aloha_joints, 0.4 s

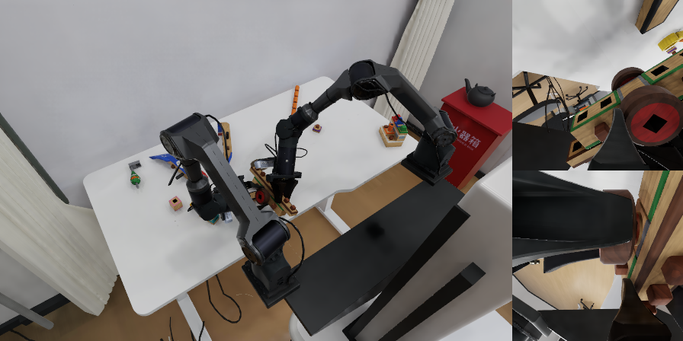R joints 49 141 -87 53 52 3, 176 108 101, -48 44 -76, -1 -87 -49, 31. L joints 12 138 -38 -85 61 44, 220 155 98, -2 -88 -48, 83 -28 48, 51. Camera -257 508 932, 53 -37 -77, -57 -82 0
[0.209, 2.415, -0.657, -1.478, 1.061, 0.776, 0.41, 0.856, 2.467, -1.518, 0.918, 0.901, 0.056, 0.25]

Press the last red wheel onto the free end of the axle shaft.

[0.183, 2.430, -0.675, -1.479, 1.062, 0.760, 0.08, 0.856, 2.456, -1.516, 0.945, 0.892, 0.035, 0.00]
